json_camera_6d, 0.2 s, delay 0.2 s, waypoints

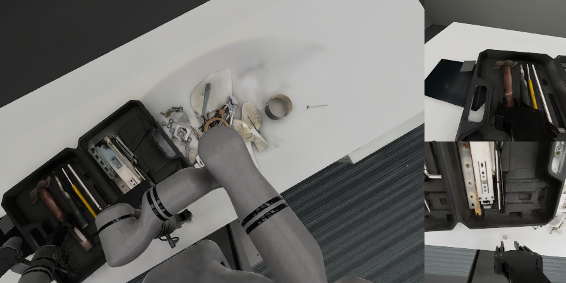R -91 250 620, 19 33 92, 79 -61 5, 36. L -478 256 643, -34 -29 90, 73 -68 6, 26. Camera 706, 1 -8 -100
{"right": {"position": [-0.091, 0.250, 0.620], "rotation": [-0.579, -0.722, 0.380, 0.792, -0.608, 0.052], "gripper": 0.036}, "left": {"position": [-0.478, 0.256, 0.643], "rotation": [-0.595, -0.673, -0.440, 0.729, -0.682, 0.057], "gripper": 0.026}}

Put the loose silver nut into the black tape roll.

{"right": {"position": [-0.079, 0.266, 0.658], "rotation": [-0.586, -0.714, 0.384, 0.787, -0.614, 0.058], "gripper": 0.035}, "left": {"position": [-0.478, 0.257, 0.634], "rotation": [-0.595, -0.672, -0.441, 0.728, -0.683, 0.058], "gripper": 0.036}}
